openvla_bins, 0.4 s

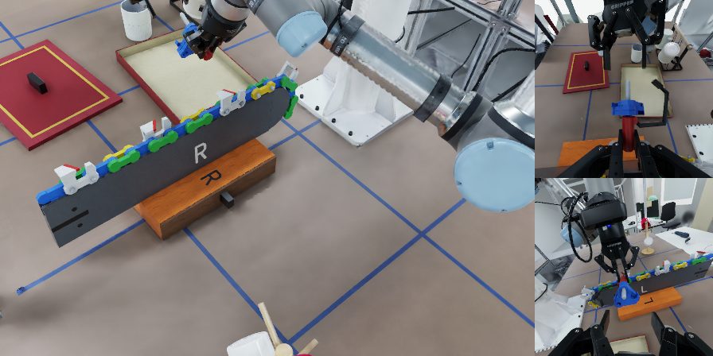R -205 -360 1086, 46 89 5, -87 46 -19, 72. L -127 -262 1052, -36 26 90, 79 -42 44, 20. Camera 904, 7 -66 -75

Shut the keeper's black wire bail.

140 124 129 109 121 139 255 128 128 128 128 128 128 1
